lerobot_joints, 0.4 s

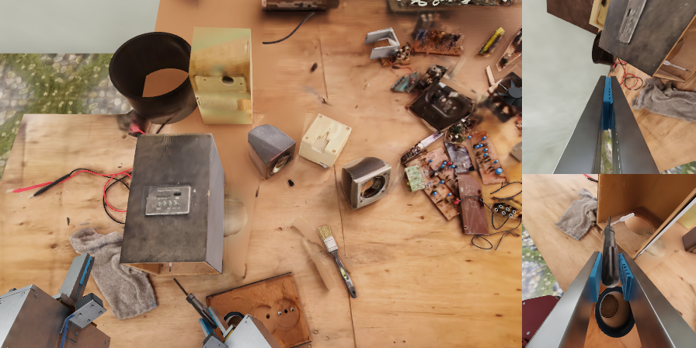R joints 151 -73 -6 110 8 -74 -112, 427 -92 115, 72 31 -62, 52 -83 18, 19. L joints -137 -108 157 -89 16 94 15, 548 39 321, 86 -13 -50, -51 -18 -84, 0. Torso joints 78. Base. Camera 413 -195 803, 37 -11 -92, -29 -96 -1
{"right_j1.pos": 150.7, "right_j2.pos": -73.4, "right_j3.pos": -6.0, "right_j4.pos": 109.9, "right_j5.pos": 7.8, "right_j6.pos": -74.0, "right_j7.pos": -112.3, "right_grip.pos": 25, "left_j1.pos": -136.7, "left_j2.pos": -108.2, "left_j3.pos": 157.4, "left_j4.pos": -89.0, "left_j5.pos": 16.1, "left_j6.pos": 93.5, "left_j7.pos": 15.4, "left_grip.pos": 0, "t1.pos": 78.1, "forward.pos": 0.0, "left.pos": 0.0, "turn_left.pos": 0.0}

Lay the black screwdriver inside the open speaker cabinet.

{"right_j1.pos": 150.9, "right_j2.pos": -84.9, "right_j3.pos": -7.1, "right_j4.pos": 89.1, "right_j5.pos": 8.6, "right_j6.pos": -72.6, "right_j7.pos": -102.9, "right_grip.pos": 0, "left_j1.pos": -136.7, "left_j2.pos": -108.2, "left_j3.pos": 157.4, "left_j4.pos": -89.0, "left_j5.pos": 16.1, "left_j6.pos": 93.5, "left_j7.pos": 15.4, "left_grip.pos": 0, "t1.pos": 78.1, "forward.pos": 0.0, "left.pos": 0.1, "turn_left.pos": 0.0}
